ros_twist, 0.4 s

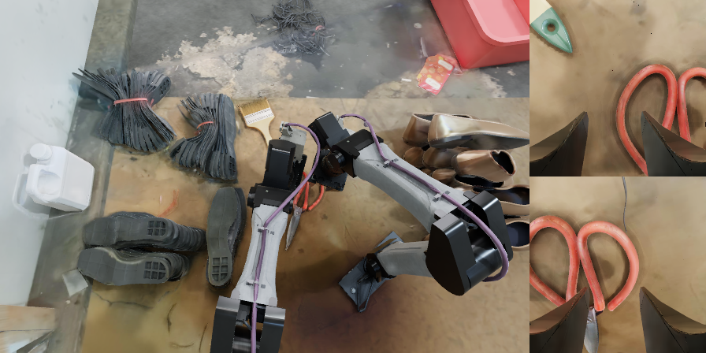R 256 -260 53, 16 -11 -98, -84 -53 -8, 39. L 337 -205 58, 33 -59 -74, -84 -54 6, 40. Camera 167 13 821, 25 -21 -95, -64 -77 0

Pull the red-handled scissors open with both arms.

right_twist: {linear: {x: -0.008, y: 0.000, z: -0.030}, angular: {x: 0.00, y: 0.00, z: -0.04}}
right_gripper: {position: 0.039}
left_twist: {linear: {x: -0.005, y: -0.003, z: -0.035}, angular: {x: 0.00, y: 0.01, z: -0.01}}
left_gripper: {position: 0.039}
